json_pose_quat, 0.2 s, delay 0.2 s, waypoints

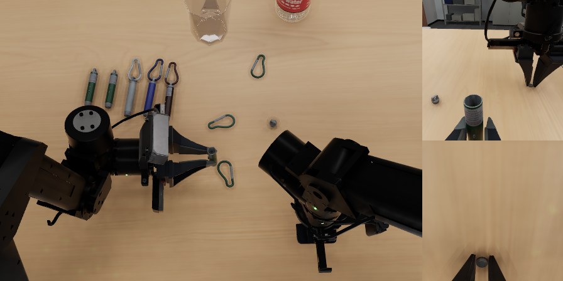R 172 -115 12, 0 0 -100, -100 0 0, 8. L 265 40 75, 0 -100 -9, -100 0 0, 12. Camera 0 2 864, 35 4 -94, -2 -100 -5
{"right": {"position": [0.172, -0.115, 0.012], "rotation": [0.001, 0.707, -0.707, -0.002], "gripper": 0.008}, "left": {"position": [0.265, 0.040, 0.075], "rotation": [0.479, 0.523, -0.519, 0.478], "gripper": 0.012}}

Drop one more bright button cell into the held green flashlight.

{"right": {"position": [0.182, -0.100, 0.078], "rotation": [0.000, 0.707, -0.707, 0.000], "gripper": 0.000}, "left": {"position": [0.264, 0.041, 0.074], "gripper": 0.000}}
